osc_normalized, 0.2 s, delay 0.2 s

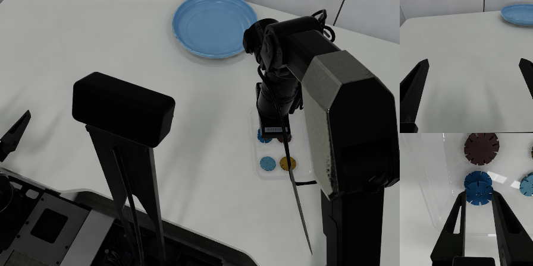R 302 -108 31, 0 1 -100, -92 -40 -1, 28. L 123 325 116, 100 -3 -3, -3 -100 -6, 97. Camera -92 -132 690, 45 18 -87, 37 -93 0

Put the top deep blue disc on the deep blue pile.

[-0.002, -0.002, -0.016, 0.000, 0.000, 0.000, 0.45, 0.000, 0.000, 0.000, 0.000, 0.000, 0.000, -1.00]
